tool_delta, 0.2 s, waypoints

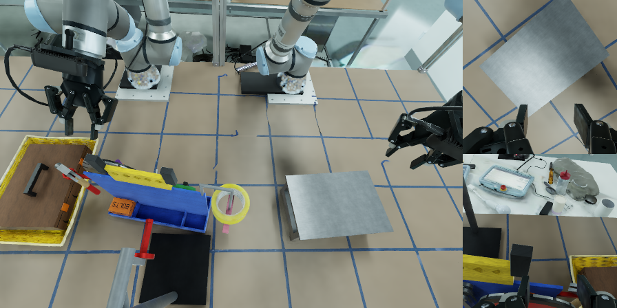R -321 429 283, -17 68 -71, -98 -16 8, 51. L 399 400 224, 0 100 0, -83 0 56, 49. Camera 813, 5 87 49, 100 -5 0

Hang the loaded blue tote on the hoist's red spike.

R495465477504515520499 L500500500500500500501
